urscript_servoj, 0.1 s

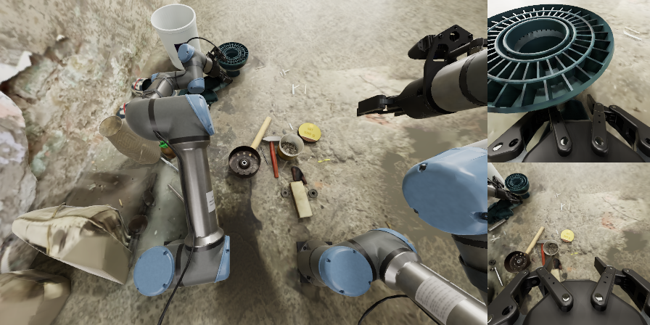R joints -72 -54 -113 -77 81 15, 376 -323 401, 45 -3 -89, -2 -100 2, 88. L joints -81 -153 -54 -41 54 55, 933 109 21, 39 -53 -75, -81 -58 0, 58. Camera 77 14 769, 40 0 -92, 0 -100 0
servoj([-1.2642, -0.9505, -1.9739, -1.3404, 1.4125, 0.2701]) # right
rq_move(0) # right
servoj([-1.4201, -2.6670, -0.9413, -0.7202, 0.9476, 0.9550]) # left
rq_move(86) # left

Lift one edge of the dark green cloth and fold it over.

servoj([-1.4213, -2.6647, -0.9448, -0.7262, 0.9487, 0.9543]) # left
rq_move(100) # left
